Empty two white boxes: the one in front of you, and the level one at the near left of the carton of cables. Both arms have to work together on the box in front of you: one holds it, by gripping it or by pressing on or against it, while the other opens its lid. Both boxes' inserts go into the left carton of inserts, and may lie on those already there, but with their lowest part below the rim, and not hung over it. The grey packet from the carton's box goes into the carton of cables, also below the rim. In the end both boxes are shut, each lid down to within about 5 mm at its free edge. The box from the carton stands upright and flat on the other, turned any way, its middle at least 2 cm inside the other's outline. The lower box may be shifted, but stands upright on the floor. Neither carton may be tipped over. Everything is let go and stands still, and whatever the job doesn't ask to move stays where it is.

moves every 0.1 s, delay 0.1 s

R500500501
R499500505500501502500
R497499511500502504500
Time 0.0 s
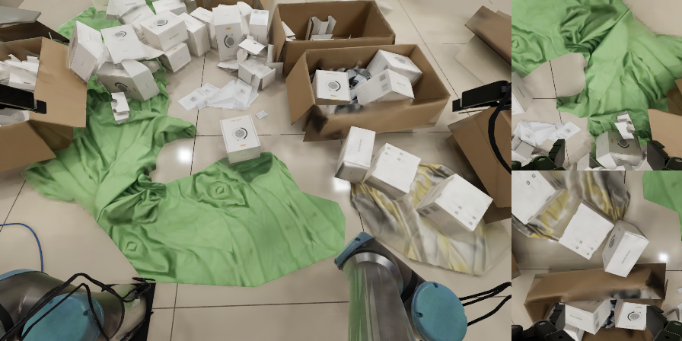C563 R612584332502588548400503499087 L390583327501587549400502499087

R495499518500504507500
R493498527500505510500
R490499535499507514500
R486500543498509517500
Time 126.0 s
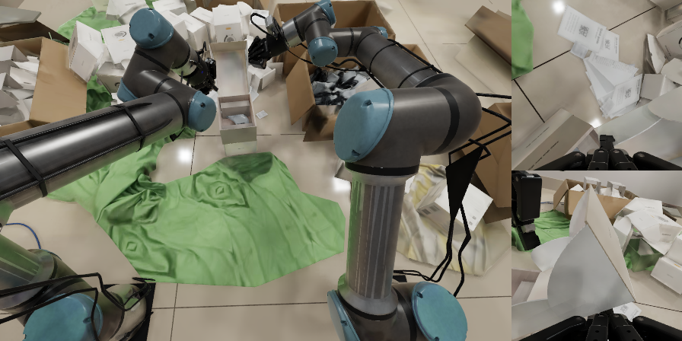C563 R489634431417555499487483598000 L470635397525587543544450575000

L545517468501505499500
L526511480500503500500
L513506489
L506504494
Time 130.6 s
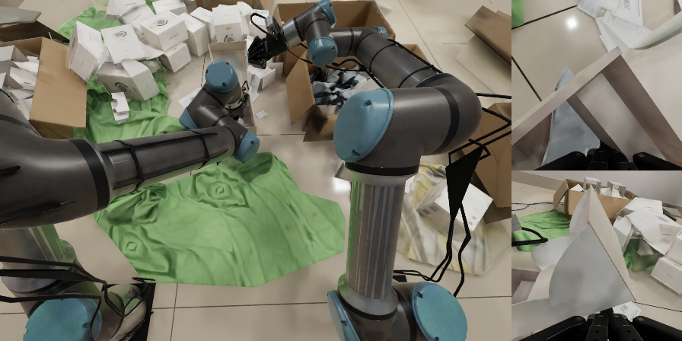C563 R489634431417555499487483598000 L488665397510591541550460577000

L500478500
L499481498496500503500
L498485496492501504500
L497490494489501505500
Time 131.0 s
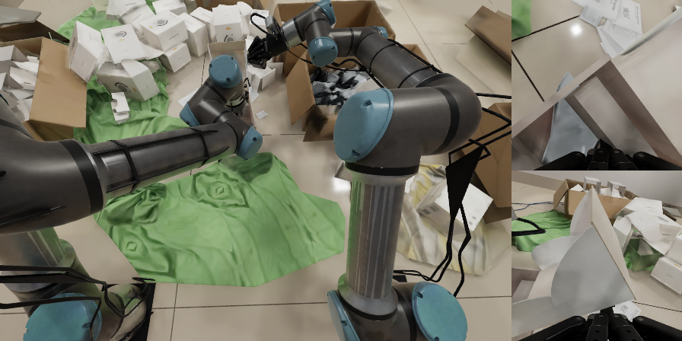C563 R489634431417555499487483598000 L487662396505592540550464578000

L496494494490501504500
L496496494490501504540
L496498494490502504540
L496500494490502505540
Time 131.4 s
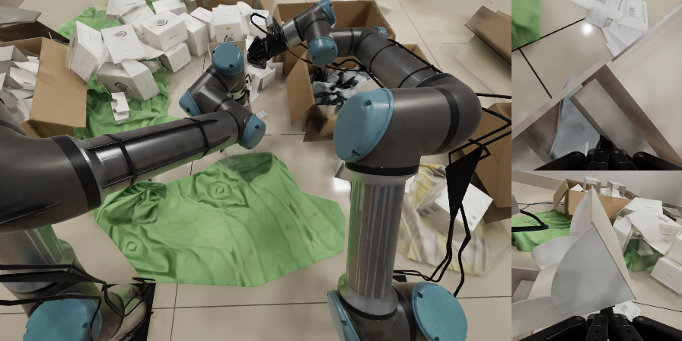C563 R489634431417555499487483598000 L486660395501595532552472581000

L496500494490502505540
L496500495491501504538
L497500495491501504522
L497500496493501503512
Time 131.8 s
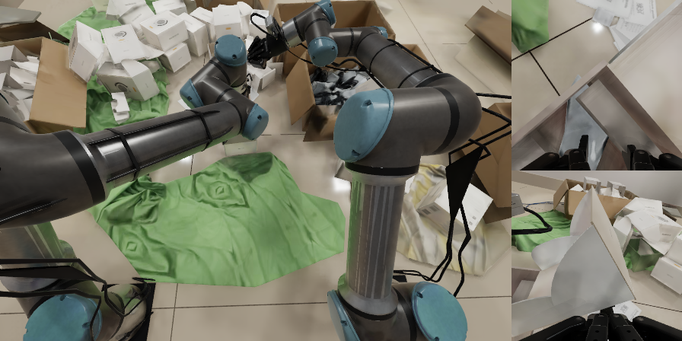C563 R489634431417555499487483598000 L485660393498597524554481582040

L498501497493501503512
L498501497494501503500
L498501497494501503500
L498500497494501503500
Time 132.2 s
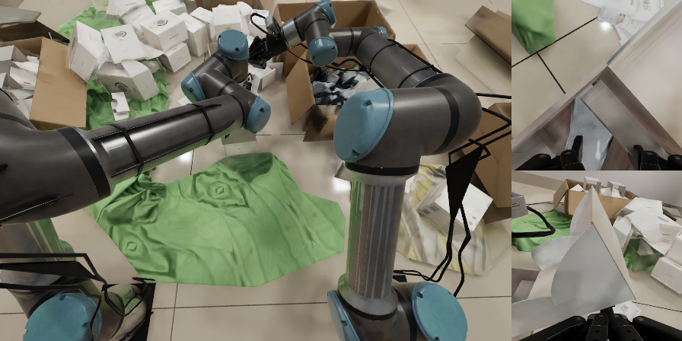C563 R489634431417555499487483598000 L484660392495598518556487582053

L497500497494501503500
L497500497494501502500
L497500497494501502500
L498501497494501502500
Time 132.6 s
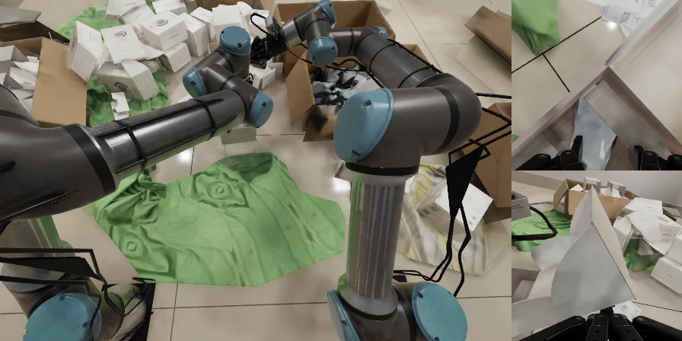C563 R489634431417555499487483598000 L484660391493599513556493582052

L498501497494501503500
L498501497494501503500
L499501498496500502500
L499500499497500501500
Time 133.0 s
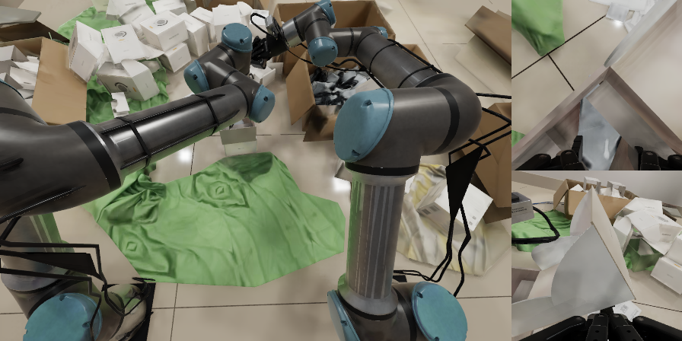C563 R489634431417555499487483598000 L483660390491599508557498582052

hold
hold
hold
hold
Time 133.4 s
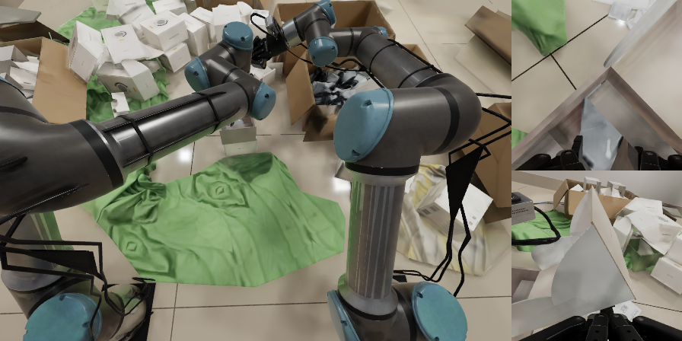C563 R489634431417555499487483598000 L483659390490599507557500582052

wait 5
L499503500500500501500
L498506500
L497508500501499502500
L497509500
L496509500501499503500
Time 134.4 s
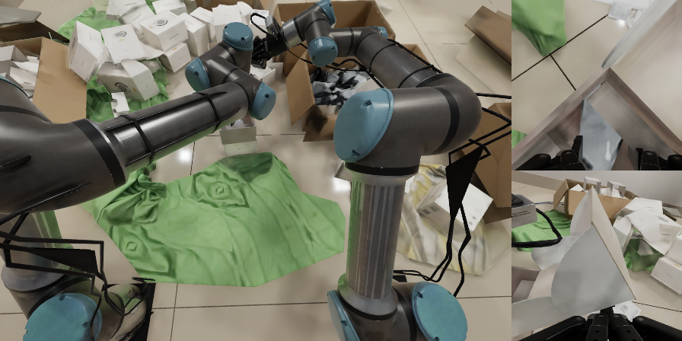C563 R489634431417555499487483598000 L483660390490599506557500582052

L497509500500499503500
L497508500
L498507499
L498506500500499502500
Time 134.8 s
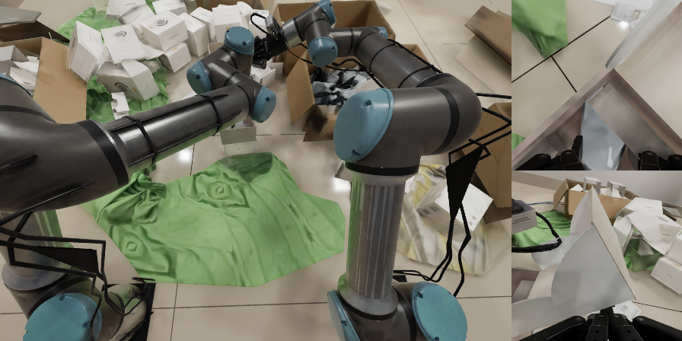C563 R489634431417555499487483598000 L482663390488599507556501583052

L498505500
L498505500
L498505499500500502500
L499505499
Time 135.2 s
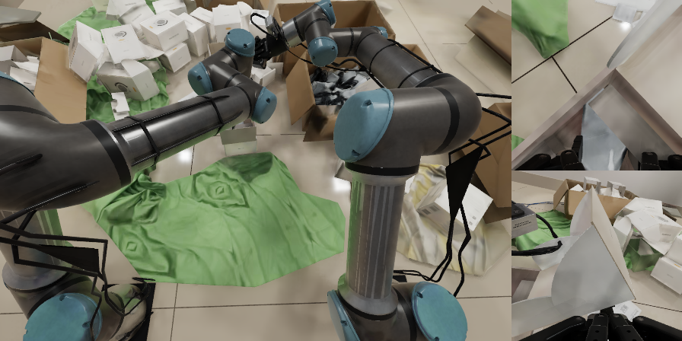C563 R489634431417555499487483598000 L481664390487599507556502583052

L499505499
L499505499500500502500
L498505499
L498505499
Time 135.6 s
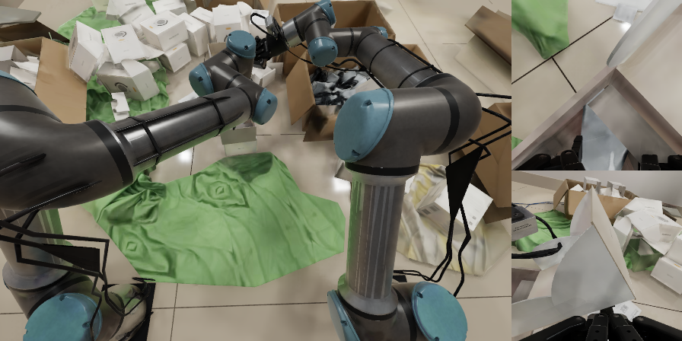C563 R489634431417555499487483598000 L481665390486599507556502583052

L498505499
L498505499501499502500
L499505500
L499504500
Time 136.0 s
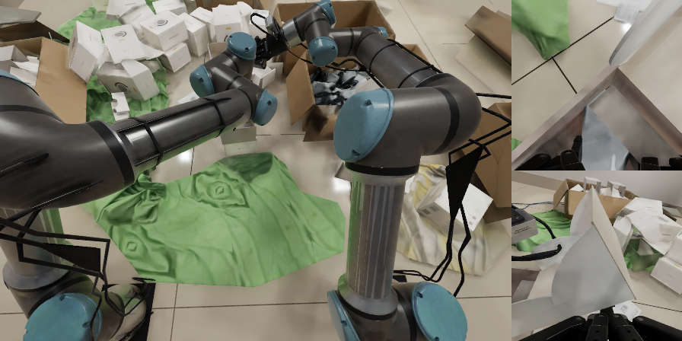C563 R489634431417555499487483598000 L481666390485599507556503583052

L499503499
L499503499
L499502499
hold
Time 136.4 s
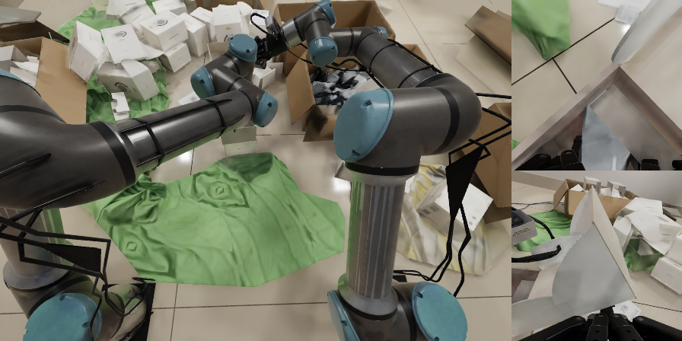C563 R489634431417555499487483598000 L480666390484598507555503583052

hold
hold
hold
L500502499
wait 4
L500499499
L500497499
L500497499
L500497499
L500497499499500500469
L500497500500500500469
L500497500500500500469
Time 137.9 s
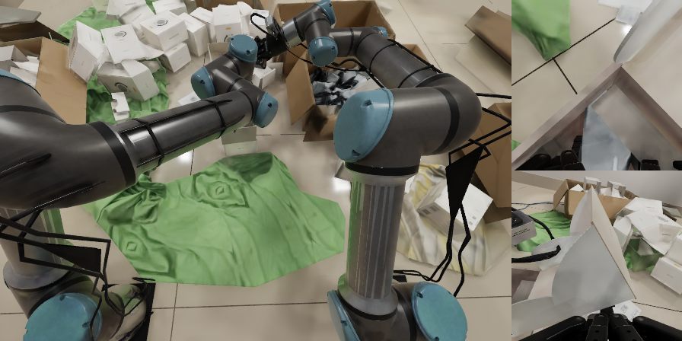C563 R489634431417555499487483598000 L480666390483598507555503584052

L501498500
L500499499500500500478
L500499499500500500479
L500499499500500500479
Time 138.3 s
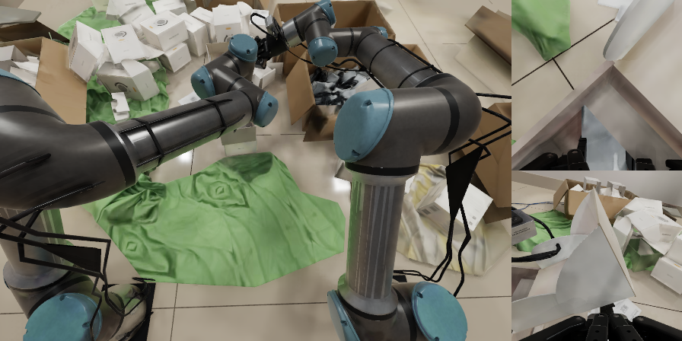C563 R489634431417555499487483598000 L480666390483598507555503584042

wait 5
L501491499
L502484498
L504474497
L506464498
L508452497
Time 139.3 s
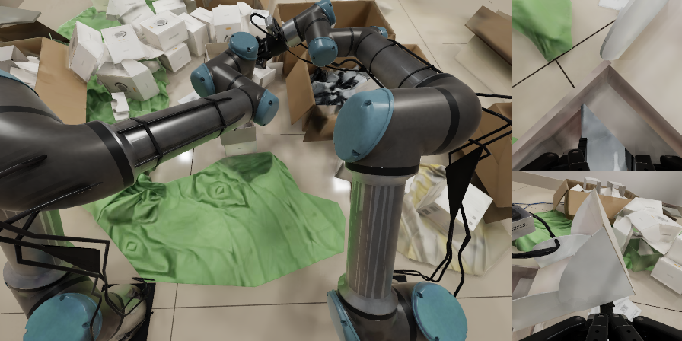C563 R489634431417555499487483598000 L481664390483598507555504584042

L510443497
L514435493501500498490
L517430489503500497490
L526430477508499491490
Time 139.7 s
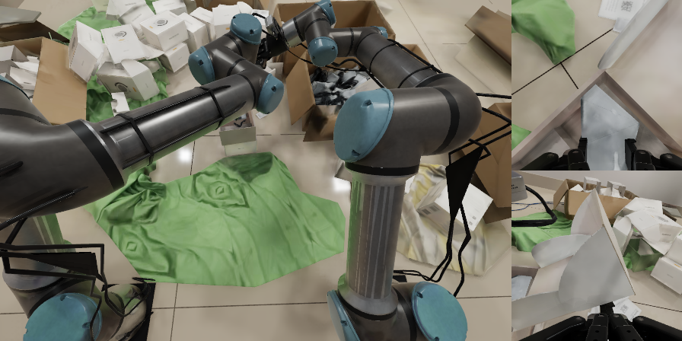C563 R489634431417555499487483598000 L482654389483598507555503584042

L533431467513497486490
L540433457517496481490
L544436451519496478490
L535451460515497483490
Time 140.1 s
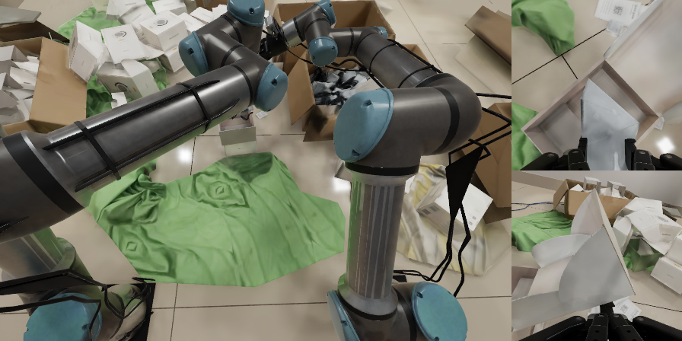C563 R489634431417555499487483598000 L490636382492598516553490584041

L536452459516497482490
L537451457517497481490
L541447453519496479490
L544442449520496477490
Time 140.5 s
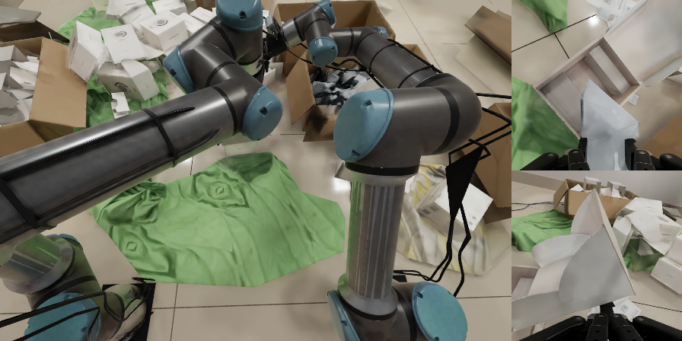C563 R489634431417555499487483598000 L500624372507595530548471583041

L534454460516497482490
L523468472511498487490
L513481483506499493490
L506490491503499496490
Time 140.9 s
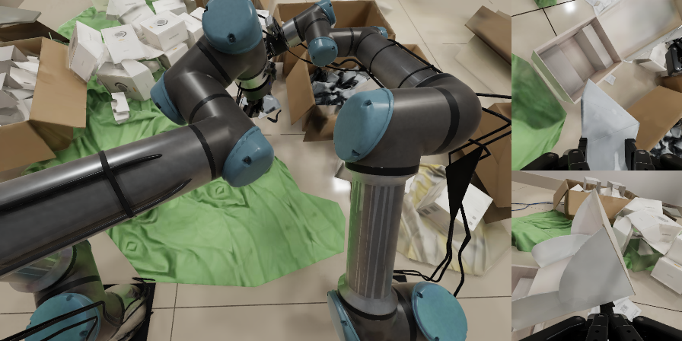C563 R489634431417555499487483598000 L508613363520588543540453579041

L503494496
L501496498
L500497499
L500498499
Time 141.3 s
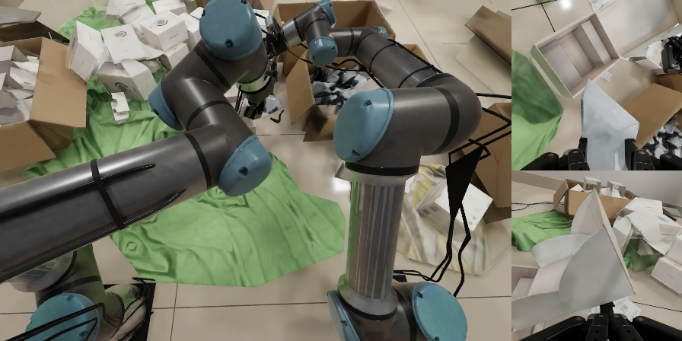C563 R489634431417555499487483598000 L509611361521587545538451578041

L500498499
L500498500
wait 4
R497489489500496500500
R494479477500493500500
R496470465500493500500
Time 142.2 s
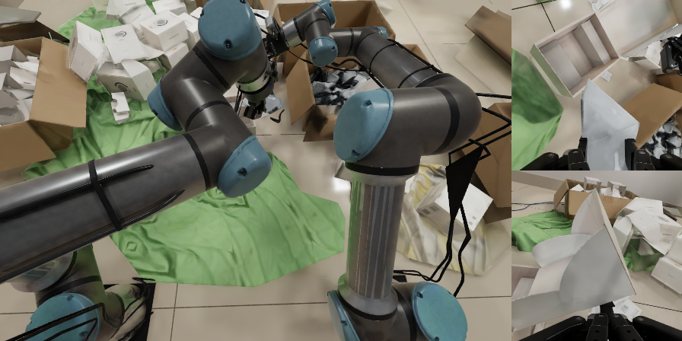C563 R489634430417555498487483598000 L509611361522587545538450578041

R499462457501494500500
R504461450500497500500
R507461446
R509459443
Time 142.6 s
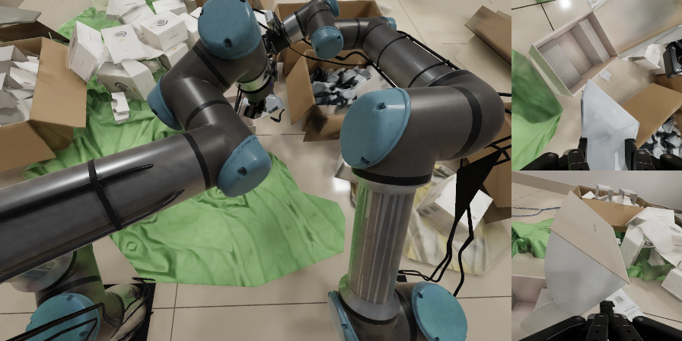C563 R488626421417555494482483597000 L509611361522587545538450578041

R510457441
R512456448
R513455456
R528454466
